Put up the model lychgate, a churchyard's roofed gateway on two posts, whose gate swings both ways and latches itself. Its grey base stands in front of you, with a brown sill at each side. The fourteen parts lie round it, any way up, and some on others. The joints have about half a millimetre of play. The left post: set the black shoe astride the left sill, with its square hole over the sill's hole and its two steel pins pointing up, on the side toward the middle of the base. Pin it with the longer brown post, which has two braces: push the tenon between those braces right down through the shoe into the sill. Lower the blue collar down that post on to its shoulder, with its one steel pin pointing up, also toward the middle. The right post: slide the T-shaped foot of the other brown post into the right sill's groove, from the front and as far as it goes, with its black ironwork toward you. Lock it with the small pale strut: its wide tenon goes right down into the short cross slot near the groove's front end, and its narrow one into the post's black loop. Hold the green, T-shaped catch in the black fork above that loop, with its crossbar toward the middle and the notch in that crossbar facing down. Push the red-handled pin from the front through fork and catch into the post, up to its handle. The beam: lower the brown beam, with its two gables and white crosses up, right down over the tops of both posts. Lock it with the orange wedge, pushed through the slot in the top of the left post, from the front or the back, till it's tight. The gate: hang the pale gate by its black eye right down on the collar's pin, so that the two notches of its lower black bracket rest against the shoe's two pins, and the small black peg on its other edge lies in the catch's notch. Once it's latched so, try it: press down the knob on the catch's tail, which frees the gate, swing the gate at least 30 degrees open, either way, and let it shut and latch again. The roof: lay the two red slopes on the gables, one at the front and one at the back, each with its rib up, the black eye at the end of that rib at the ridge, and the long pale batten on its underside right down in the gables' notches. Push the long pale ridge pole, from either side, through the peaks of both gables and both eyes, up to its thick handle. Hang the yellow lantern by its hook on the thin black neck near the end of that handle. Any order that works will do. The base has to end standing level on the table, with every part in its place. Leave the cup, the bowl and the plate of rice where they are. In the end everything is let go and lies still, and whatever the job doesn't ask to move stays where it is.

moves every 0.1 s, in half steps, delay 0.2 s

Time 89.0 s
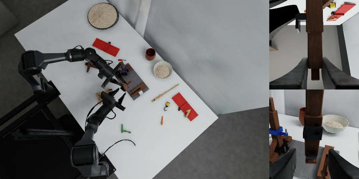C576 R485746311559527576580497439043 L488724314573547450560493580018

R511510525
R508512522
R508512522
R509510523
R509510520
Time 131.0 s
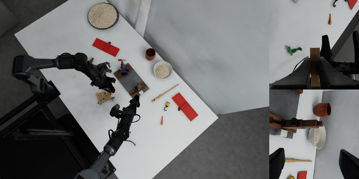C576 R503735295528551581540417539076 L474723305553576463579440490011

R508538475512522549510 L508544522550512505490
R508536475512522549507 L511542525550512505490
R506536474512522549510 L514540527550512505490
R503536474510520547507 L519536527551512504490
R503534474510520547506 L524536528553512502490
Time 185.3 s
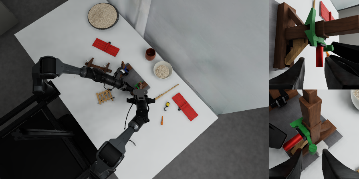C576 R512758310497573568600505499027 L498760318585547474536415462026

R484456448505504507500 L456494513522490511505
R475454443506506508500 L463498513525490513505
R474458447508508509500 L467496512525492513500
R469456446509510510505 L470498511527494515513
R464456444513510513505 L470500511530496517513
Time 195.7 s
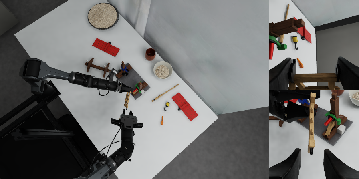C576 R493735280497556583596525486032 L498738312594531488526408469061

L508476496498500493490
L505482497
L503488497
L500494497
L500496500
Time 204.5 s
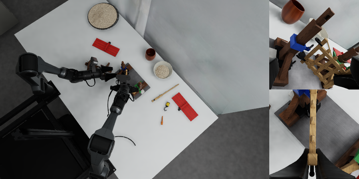C576 R489761325502585553600503491009 L471752344594527520533432435099

R494510492489500501492
R494506492493498502492
R494504495
R494504495
R495504496
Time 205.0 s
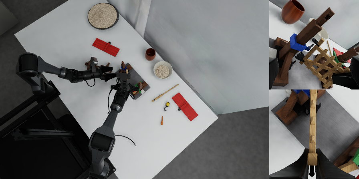C576 R490761325503588548600502491009 L471752344594527520533432435099

R497502497
hold
hold
hold
hold
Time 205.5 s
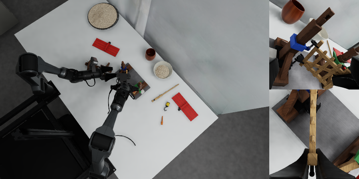C576 R489762325502589546600502491009 L471752344594527520533432435099

R501506498
R501512498
R503516497
R504520495
R504522495
R504528493
R502526491
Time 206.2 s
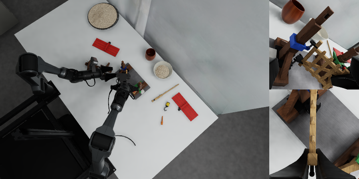C576 R489762325502588547600502492009 L471752344594527520533432435099

R501524490
R501524490
R501524490
R501524490
R501524490
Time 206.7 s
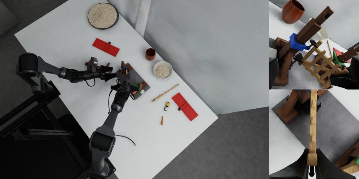C576 R489763325502588548600502493009 L471752344594527520533432435099

R501522490
R499520492
R499516492
R499514494
R499514494
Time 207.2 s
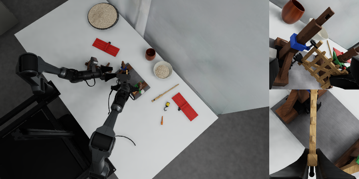C576 R490763325502587549600502492009 L471752344594527520533432435099

R499512494
R499510494
R499508494
R498504496
R498504496
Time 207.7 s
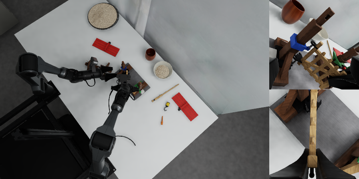C576 R490765325502588548600502492009 L471752344594527520533432435099

hold
hold
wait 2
R500494500496498499492
R502492501494496501492
R502490501490496502492
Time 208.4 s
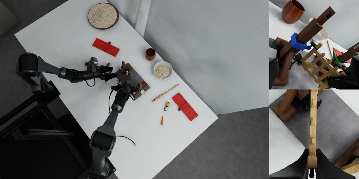C576 R490765325502588547600502492009 L471752344594527520533432435099

R503488503490494502492
R504488501489494501492
R506488502489494501492
R505492504493496499492
R503494503
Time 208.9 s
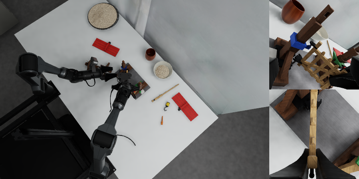C576 R490764325499591542600505493009 L471752344594527520533432435099

R503496503
R505496504
R503496505
R503496505
R502496504
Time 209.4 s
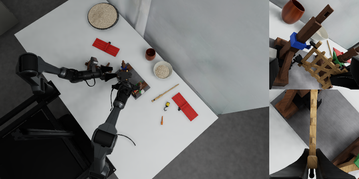C576 R490763325498592539600505494009 L471752344594527520533432435099

R502498504
R502498504
hold
R499500502
R497502500497500500492
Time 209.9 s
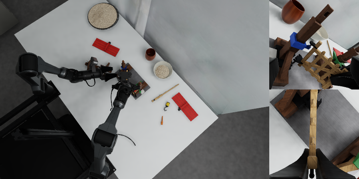C576 R490763325498592539600504495009 L471752344594527520533432435099

R496502502
R494504501496502499492
R497504500
R497504500
R497504500
hold
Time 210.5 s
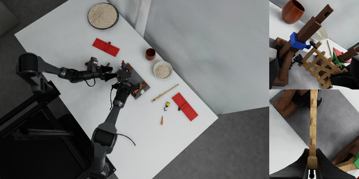C576 R490763325499593537600503495009 L471752344594527520533432435099

hold
hold
R499500502499500502492
R499496502496500502492
R499494504493500502492
R499492504493500502492
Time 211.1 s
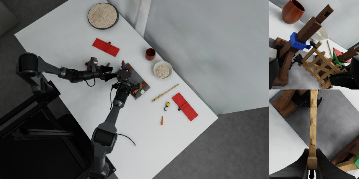C576 R490764325499593536600503494009 L471752344594527520533432435099

R499492504
R499492504
R499494504
R499494504
R499494504
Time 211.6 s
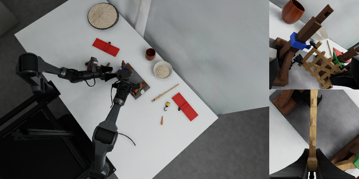C576 R490763324498595532600504495009 L471752344594527520533432435099

R499494504
R499494504
R499494504
R499494504
R499494504
R499494504
R499494504
R499496504
R499496504
R500496503
R500496503
R500496503
R500496503
R500496503
R500496503
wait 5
R500496503494500498492
R497496503488500495492
R497498503490502497492
R497502503494502498492
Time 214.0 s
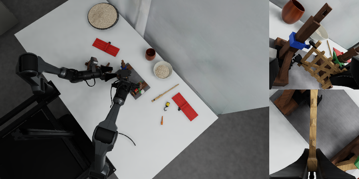C576 R490763325498595530600503495009 L471752344594527520533432435099

R499504504
R499506504
R498506506
R498506506
R499506504
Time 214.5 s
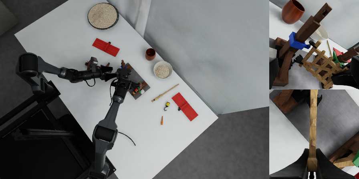C576 R490762325500596526600502494009 L471752344594527520533432435099

R499506504
R499506504
R499506504
R499506504
R499506504
R499506504
R499504507
R498504509500500497492
R498504509
R498504509
R499498510
R499494510
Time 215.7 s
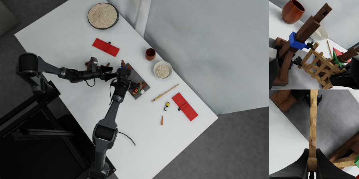C576 R490763324500597524600501494009 L471752344594527520533432435099

R499492510
R499494510
R499494510
R499494510
R499494510
R501494508
R501494508
R499494510
R499494510
R501496506
R503500503
R504502498506500499492
R505504497506502499492
R505502497
R505500497
R507500498
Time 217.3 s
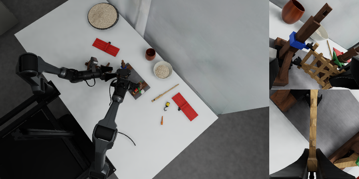C576 R490764324501597525600500494009 L471752344594527520533432435099

R504500498
R504500498
R507500498
R504500498
R504498498
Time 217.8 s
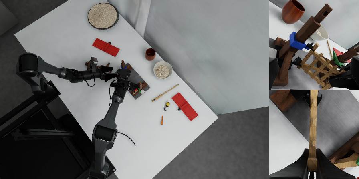C576 R490764324501597526600500494009 L471752344594527520533432435099

hold
hold
hold
hold
R500498500500500500517
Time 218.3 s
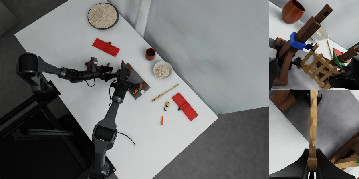C576 R490764324501597526600501494009 L471752344594527520533432435099

R500498500500500500517
R501498498499500502512
R497502487495498503500
R496502486493498502500
R496504486493498502500
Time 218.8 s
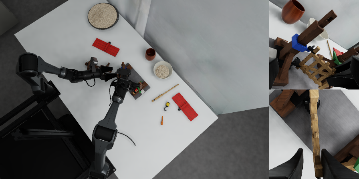C576 R490764326502596529600500493024 L471752344594527520533432435099

R496496486494500501500
R496490489
R499468486 L479466503509502508500
R498448483 L461430506520504514500
R500442482 L442422514525502520500
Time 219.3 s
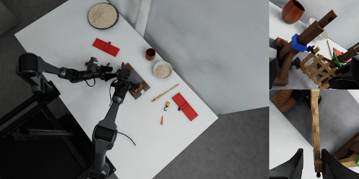C576 R490763324500596527600502493024 L471751344594527520534432435099

R502444486 L432434519525500523500
R503450487 L427452522521498525500
R498464490502502488500 L420468524517498527500
R492474494502504478500 L417476525515498528500
R488482495506506471500 L414482525513498529500
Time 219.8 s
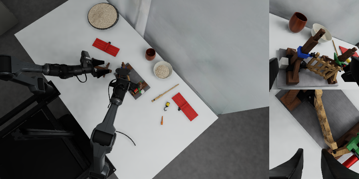C576 R489753321500596527600501493025 L459737347590535524541447425099

R487492500505504478500 L439490514509500520500
R486498504508506478500 L435496509506502521500
R485500506509508476500 L425500508506502524500
R483502504512510471500 L411500510505504528500
R485500506509506476500 L435502506505504522500
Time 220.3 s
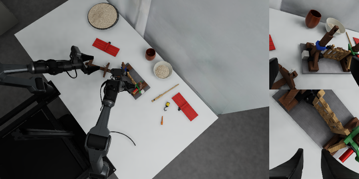C576 R487750320515595529599487490025 L445734352584547528549460422099

R480500515514504480505 L435506493503510521500
R475502521518504478505 L428508484502514520500
R471504525522508477500 L416510479501516524500
R478502521517504483500 L440508479499514517500
R466506532523502488500 L447504464498522512500
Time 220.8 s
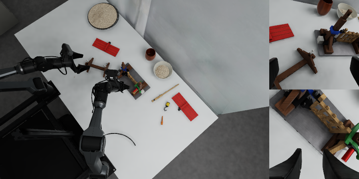C576 R483751322532588534595472483029 L430735353576558528551471419099

R453514547530500489500 L446500452499532507500
R457516545529502490500 L453498450501532506500
R447524552529500496505 L474490450504534498500
R444532552527498502505 L489482454505532491500
R441536555529498506500 L493478458507532488500
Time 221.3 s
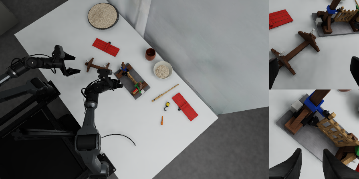C576 R475752329540578548591468475030 L418735348575564517541475412099

R439544558526496509500 L503472466511532483500
R439548558525496513500 L509468471514530480500
R443546556523496514500 L513466475515528479500
R447542555521498515500 L514464480518526478500
R453538550518498515500 L514466486517522480500
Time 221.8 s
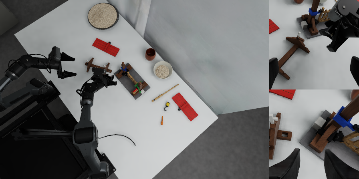C576 R464760340537570561593478470034 L418731343582556507522479405099

R460534542516498516500 L515468489515520482500
R468528533513496513500 L512474489513516485500
R474524528509496510500 L513482490510516488500
R477520525506496508500 L514488493509514489500
R481518520505498507500 L514490493506514489500
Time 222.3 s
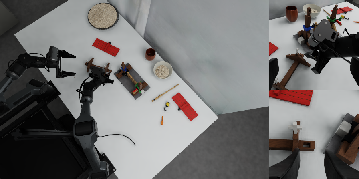C576 R458768348530566568594491467034 L420725343589546505510492401099

R482518516505498507500 L512492495505512491500
R483516514503498505500 L511492493504512493500
R483516514503496505500 L509492492504512493500
R483514514503496505500 L509490492504510493500
R483512512505496504500 L509490492504510493500
